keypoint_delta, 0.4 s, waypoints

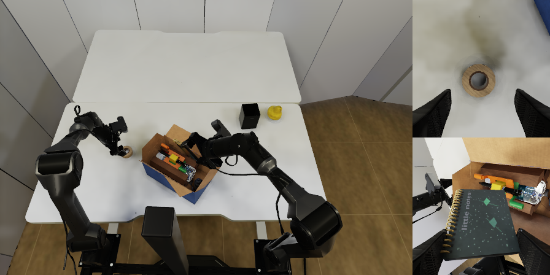R -25 729 411, -66 70 27, 62 71 -33, 76. L -337 923 544, 24 96 11, 47 -2 -88, 73. Camera 997, 2 84 54, 100 -3 0

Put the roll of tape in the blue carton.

R469489499496512462491494458 L496497500502502500498499508
